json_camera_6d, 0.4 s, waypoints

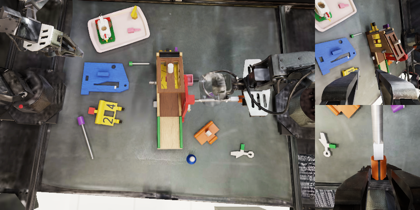R 255 -19 722, 3 26 97, 1 -97 26, 19. L -223 -141 677, 67 16 73, 73 9 -68, 29. Camera 863, 0 -25 -97
{"right": {"position": [0.255, -0.019, 0.722], "rotation": [-0.999, -0.004, 0.035, 0.013, -0.967, 0.256], "gripper": 0.019}, "left": {"position": [-0.223, -0.141, 0.677], "rotation": [0.170, -0.984, 0.054, 0.726, 0.088, -0.682], "gripper": 0.029}}

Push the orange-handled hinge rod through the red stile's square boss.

{"right": {"position": [0.244, -0.019, 0.722], "rotation": [-0.999, -0.012, 0.033, 0.020, -0.967, 0.256], "gripper": 0.001}, "left": {"position": [-0.221, -0.140, 0.687], "rotation": [0.180, -0.981, 0.077, 0.747, 0.085, -0.659], "gripper": 0.029}}
